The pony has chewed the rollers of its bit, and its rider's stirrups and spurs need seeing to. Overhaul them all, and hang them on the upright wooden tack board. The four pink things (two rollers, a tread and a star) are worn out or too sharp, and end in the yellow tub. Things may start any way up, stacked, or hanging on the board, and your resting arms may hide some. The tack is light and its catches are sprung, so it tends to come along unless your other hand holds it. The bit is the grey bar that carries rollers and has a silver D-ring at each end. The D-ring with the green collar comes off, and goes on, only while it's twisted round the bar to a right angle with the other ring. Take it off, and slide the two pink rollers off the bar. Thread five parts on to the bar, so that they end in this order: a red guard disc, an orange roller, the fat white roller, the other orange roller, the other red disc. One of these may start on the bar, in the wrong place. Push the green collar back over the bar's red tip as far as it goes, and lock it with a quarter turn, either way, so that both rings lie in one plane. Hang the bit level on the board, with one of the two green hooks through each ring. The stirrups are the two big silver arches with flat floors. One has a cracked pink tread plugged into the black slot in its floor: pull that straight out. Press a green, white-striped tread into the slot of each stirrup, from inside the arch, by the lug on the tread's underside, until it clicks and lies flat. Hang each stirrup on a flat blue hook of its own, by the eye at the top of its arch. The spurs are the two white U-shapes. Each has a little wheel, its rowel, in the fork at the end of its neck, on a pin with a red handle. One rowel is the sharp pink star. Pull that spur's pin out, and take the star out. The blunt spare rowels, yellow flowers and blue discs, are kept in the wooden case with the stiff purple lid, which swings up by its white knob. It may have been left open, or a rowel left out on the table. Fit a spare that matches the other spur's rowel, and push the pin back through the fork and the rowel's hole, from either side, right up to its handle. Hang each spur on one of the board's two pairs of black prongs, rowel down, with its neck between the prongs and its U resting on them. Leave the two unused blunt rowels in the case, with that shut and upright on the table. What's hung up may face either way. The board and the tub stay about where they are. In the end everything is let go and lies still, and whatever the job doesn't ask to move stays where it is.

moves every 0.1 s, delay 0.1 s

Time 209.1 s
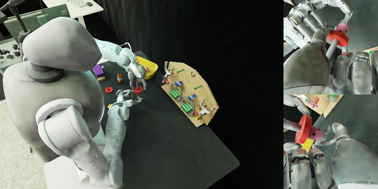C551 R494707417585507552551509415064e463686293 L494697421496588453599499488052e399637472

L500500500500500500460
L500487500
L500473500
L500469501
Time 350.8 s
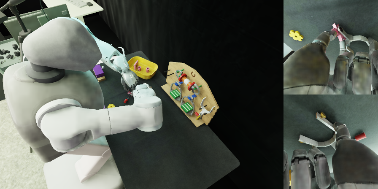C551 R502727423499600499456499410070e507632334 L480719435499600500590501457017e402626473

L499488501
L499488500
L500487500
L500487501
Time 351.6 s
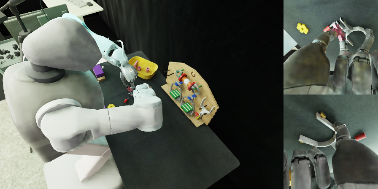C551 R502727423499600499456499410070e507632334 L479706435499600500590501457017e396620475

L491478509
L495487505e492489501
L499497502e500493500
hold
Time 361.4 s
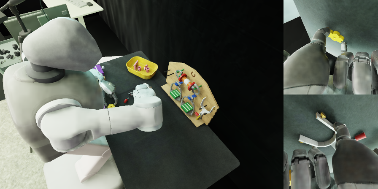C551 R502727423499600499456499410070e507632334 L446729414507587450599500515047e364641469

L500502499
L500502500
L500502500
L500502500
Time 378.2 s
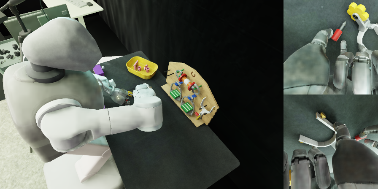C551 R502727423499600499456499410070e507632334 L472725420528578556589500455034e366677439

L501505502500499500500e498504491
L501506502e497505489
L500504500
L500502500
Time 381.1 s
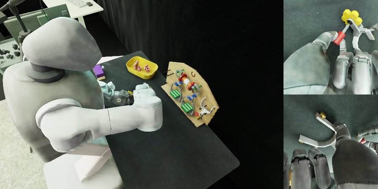C551 R502727423499600499456499410070e507632334 L473725423531564570591500459012e366679436

L501500502e503498506
L501500503e503497507
L501500504
L502500503
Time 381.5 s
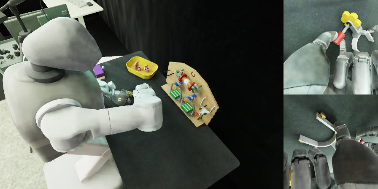C551 R502727423499600499456499410070e507632334 L474725424530565570592500460012e367679437

L502500503
L501500503
L501500503
L502501503
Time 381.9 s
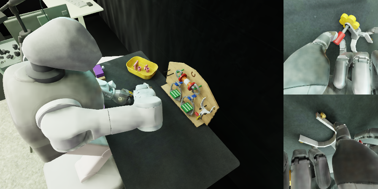C551 R502727423500600499456499410070e507632334 L474725425530565570592500460012e367678438

L502501504
L501500503
L501500502
L501500502
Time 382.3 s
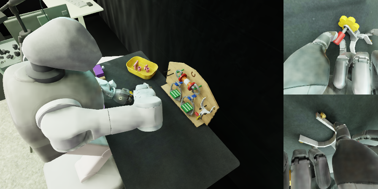C551 R502727423499600499456499410070e507632334 L475725427530565570592500460012e368678438

L502500503
L502500503
L501500503
L501500503
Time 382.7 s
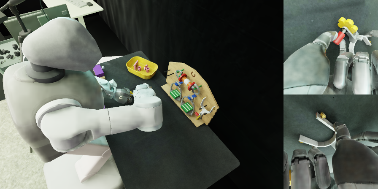C551 R502727423499600499456499410070e507632334 L475725428530565570592500460012e368678438

L502500503
L502500503
L502500503
L501500503
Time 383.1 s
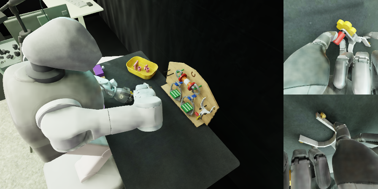C551 R502727423499600499456499410070e507632334 L476725429530565570592500460012e368678439

L501500503
L502500503
hold
hold
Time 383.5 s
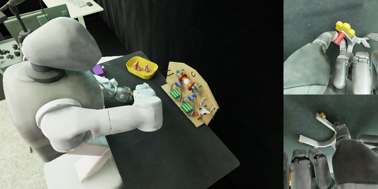C551 R502727423500600499456499410070e507632334 L477725430530565570592500460012e369678439

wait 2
L500500500500500500523
L500500500500500500523
L500500501500500500514
hold
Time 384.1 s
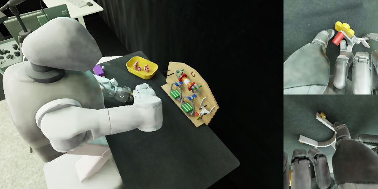C551 R502727423499600499456499410070e507632334 L477725430530565570592500460028e369678439

hold
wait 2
L500489500
L500478500
L494471511
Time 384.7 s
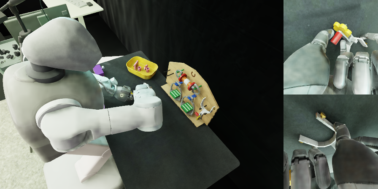C551 R502727423499600499456499410070e507632334 L477722430531565570592500460029e368677441

L488467521
L491482514
L497497503
hold
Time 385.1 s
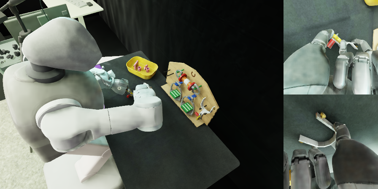C551 R502727423499600499456499410070e507632334 L474712436531565570592500460029e365673445

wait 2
L493499513505497501500e497496504
L475493545517491503500e487485513
L458480574530486504500e478471522
L452465580536485503500e476463526
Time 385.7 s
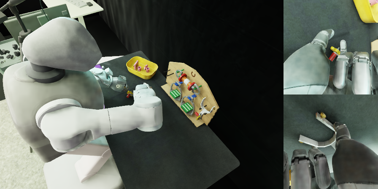C551 R502727423499600499456499410070e507632334 L469711445524556579594506466029e363670448

L458458565532488500500e480464522
L474468538521493499500e487475514
L491487513508498500500e496490505
L499498501
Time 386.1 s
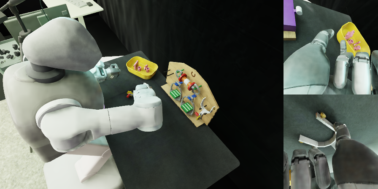C551 R502727423499600499456499410070e507632334 L452695472507515599598517490029e354656457

hold
hold
hold
R500489500
R500478500
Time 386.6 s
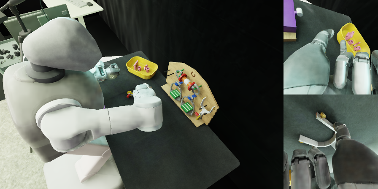C551 R501726423499600499456499410070e507631334 L452695472507515599598518490029e354656457

R501484502
R501496501
hold
hold
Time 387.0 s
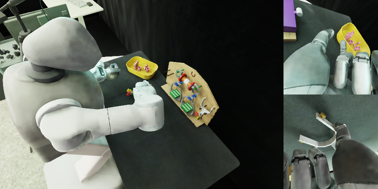C551 R502722423500600499456499410070e508628332 L452695472508515599598518490029e354656457

R499499501e500500499
R498499501501502502490e500500499
R497499501501503504490e500500499
R495498502502505506490e500501499
R494497504502506508490e500501498
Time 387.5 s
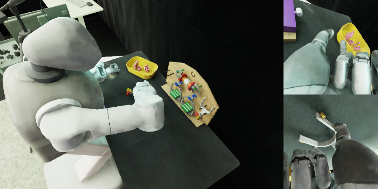C551 R501721424495600500453498412070e508628332 L452695472508515599598518490029e354656457

R493496505502507510490e500502498
R493495505503509512490e500502498
R493494506503511513490e500502498
R492493507503512514490e500502498
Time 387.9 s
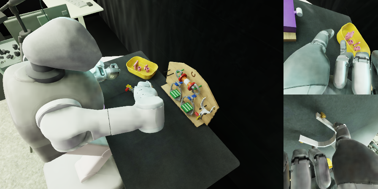C551 R497720425479598505443492418070e508629331 L452695472508515599598518490029e354656457

R493491508503513515490e500502498
R494490509503514516490e500503497
R495489510503515516490e500503497
R496489510503516517490e500503497
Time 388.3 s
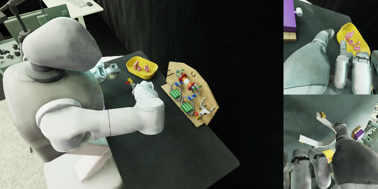C551 R494716429458590516430479431070e508630330 L452695472508515599598518490029e354656457

R498488511503517519490e500503497
R500487511503518519490e500503496
R502486511503519519490e501503496
R504487511503519520490e500503496
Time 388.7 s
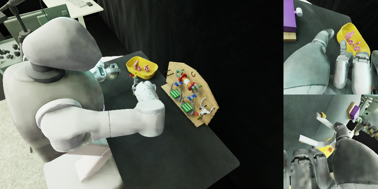C551 R493711434441573533423460450070e508631329 L452695472508515599598518490029e354656457

R506487510502519520490e500503496
R508487509502520520490e500503496
R510488509502520521490e500503496
R511489507501520521490e500504496
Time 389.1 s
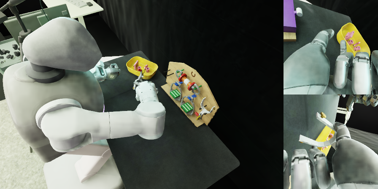C551 R496705438434552554428437472070e509633327 L452695472508515599598518490029e354656457

R513490506500520521490e500503496
R513492505500519521490e500503496
R513493504499519520490e500503496
R513495502499519520490e500503496
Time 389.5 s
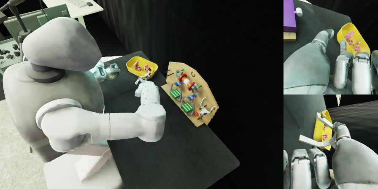C551 R501701440440530574447416492070e509634325 L452695472508515599598518490029e354656457

R513496501499518520490e500503496
R512497500498517520490e500503496
R512497500498516520490e500503496
R510498499498515519490e500503497
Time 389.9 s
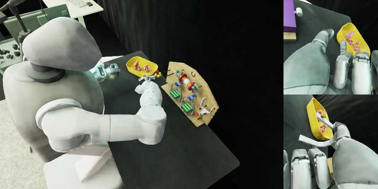C551 R507699440455516588476403505070e509635323 L452695472508515599598518490029e354656457

R509500498498514518490e500502497
R508500498498512517490e500502497
R507500498498511516490e500502497
R505500498498511515490e500502497
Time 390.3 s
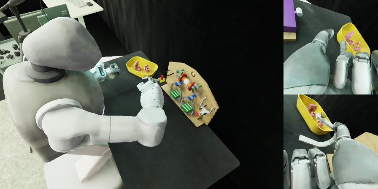C551 R510699440471508595505401510070e509637322 L452695472508515599598518490029e354656457

R504500498498510513490e500502497
R504500498499508512490e500501497
R503500498499507511490e500501498
R502500498499505509490e500501498
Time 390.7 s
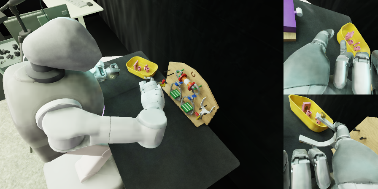C551 R512700439483506598527404510070e509637321 L452695472508515599598518490029e354656457

R502500499499504506490e500501499
R502500499499503504490e500501499
R501500500500502503490e500500499
Re500500500
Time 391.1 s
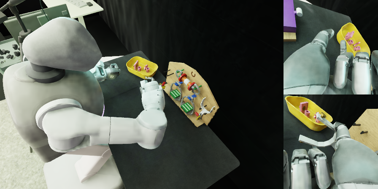C551 R513700438488506599536407510070e509638320 L452695472508515599598518490029e354656457

hold
hold
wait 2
R498497503502501501490e500501500
R495489511506503505490e498506502
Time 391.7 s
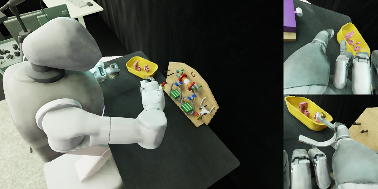C551 R513700438489505599537408509070e509638320 L452695472508515599598518490029e354656457

R491479521511506511490e496513503
R491470527516511516490e494518505
R495464528519515520490e491522505
R503462525520518523490e489525505
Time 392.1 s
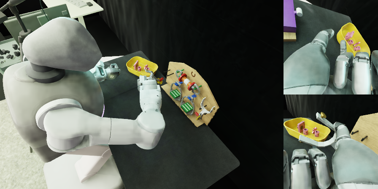C551 R510689448504484599554417484070e506644322 L452695472508515599598518490029e354656457

R512464520519521527490e487527505
R522470512517524530490e485528505
R530481503515525531490e483528503
R533494494512525531490e482527502
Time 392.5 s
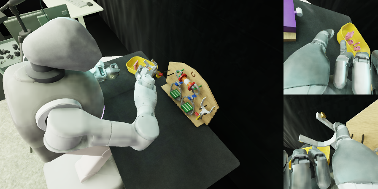C551 R516675455541468585569449448070e501654324 L452695472508515599598518490029e354656457

R532505488508524531490e483524501
R527512486506520529490e484521501
R521516485504516524490e486517500
R515516487502512518490e489512500
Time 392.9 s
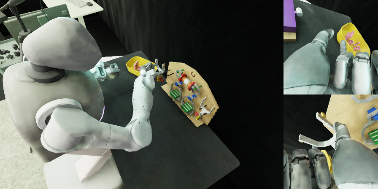C551 R531677450582490557556493418070e493665325 L452695472508515599598518490029e354656457

R507510493501507511490e494507500
R502504498500502504490e498502500
hold
hold
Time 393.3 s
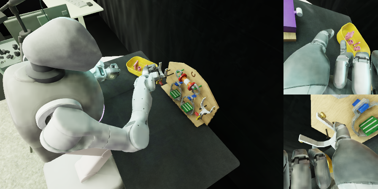C551 R534681447587501549549501413070e491668325 L452695472508515599598518490029e354656457

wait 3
R505499503
R510499506
R506499504
R506499504
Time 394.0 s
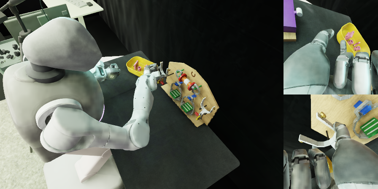C551 R536681448587501549549501413070e491667326 L452695472508515599598518490029e354656457

R510500507
R511499508
R510500507
R506500504
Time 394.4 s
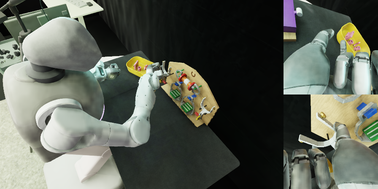C551 R541681451587501549549501413070e492666330 L452695472508515599598518490029e354656457

R506500504
R510500506
R506499504
R503501503
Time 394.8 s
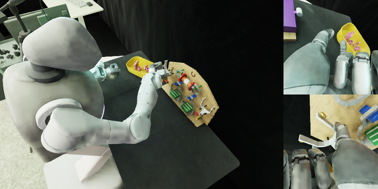C551 R544681452587501549549501413070e492664333 L452695472508515599598518490029e354656457

R505504504
R503506503
R500508502
R500505501500499499525
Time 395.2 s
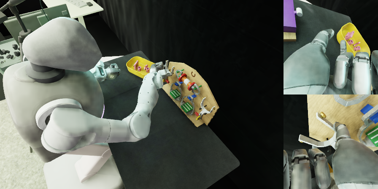C551 R546682454587501549549501413070e492664334 L452695472508515599598518490029e354656457

R499501500500499499525
R500500500500500500518
hold
hold
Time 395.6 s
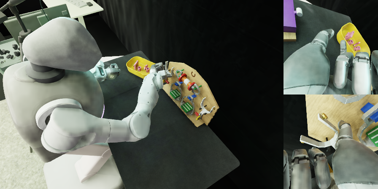C551 R546683454587501550550501413089e492664334 L452695472508515599598518490029e354656457

hold
hold
R496500498
R493499496
R495500496
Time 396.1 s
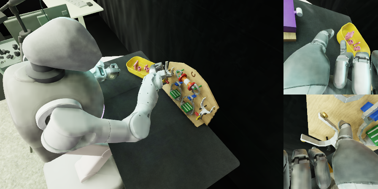C551 R544683453587501550550501413089e491664334 L452695472508515599598518490029e354656457

R496500497
R495499497
R496499497
R497499497
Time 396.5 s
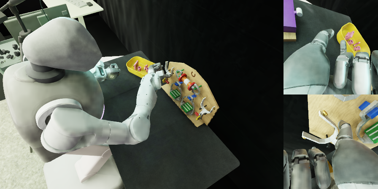C551 R542683452587501550550501413089e491665332 L452695472508515599598518490029e354656457

R497499497
R497499498
R497499498
R497499498
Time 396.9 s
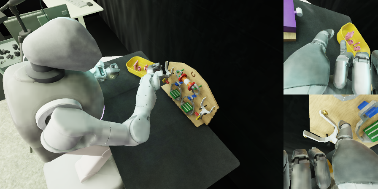C551 R541682451587501550550501413089e491666330 L452695472508515599598518490029e354656457

R498499498
R498499498
R498499498
R497499498
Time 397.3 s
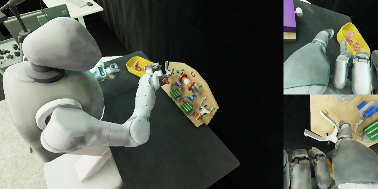C551 R540681451587501550550501413089e492666329 L452695472508515599598518490029e354656457

R497499498
R498499498
R498499498
R497499498
